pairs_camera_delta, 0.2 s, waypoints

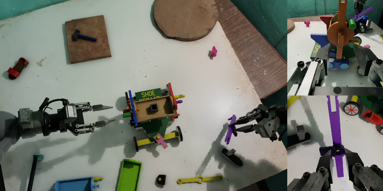R 291 98 833, -59 28 76, -56 -82 -13, 23. L -100 56 790, 94 -12 31, 22 92 -32, 39. Camera 922, 0 -33 -94

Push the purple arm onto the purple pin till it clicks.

R: position x=-24 y=-18 z=+0 rotation rx=-6.9 ry=-4.2 rz=+4.7 grip=-23 | L: position x=+0 y=+0 z=+0 grip=+1
